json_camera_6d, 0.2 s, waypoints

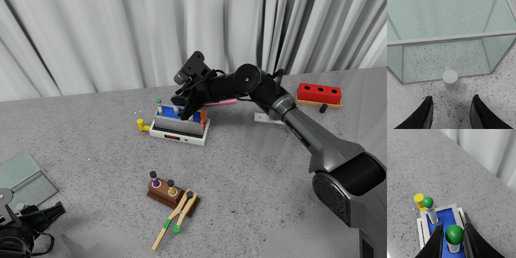R -40 -83 722, -74 5 67, 44 -71 54, 16. L -353 181 569, -45 -10 89, 80 -47 36, 33. Camera 657, 0 -60 -80
{"right": {"position": [-0.040, -0.083, 0.722], "rotation": [-0.510, -0.699, -0.502, 0.443, -0.713, 0.543], "gripper": 0.016}, "left": {"position": [-0.353, 0.181, 0.569], "rotation": [-0.384, -0.876, -0.293, 0.804, -0.473, 0.360], "gripper": 0.033}}

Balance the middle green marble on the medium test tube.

{"right": {"position": [-0.042, -0.081, 0.724], "rotation": [-0.514, -0.693, -0.506, 0.440, -0.719, 0.538], "gripper": 0.009}, "left": {"position": [-0.353, 0.181, 0.569], "rotation": [-0.383, -0.876, -0.293, 0.804, -0.472, 0.361], "gripper": 0.034}}
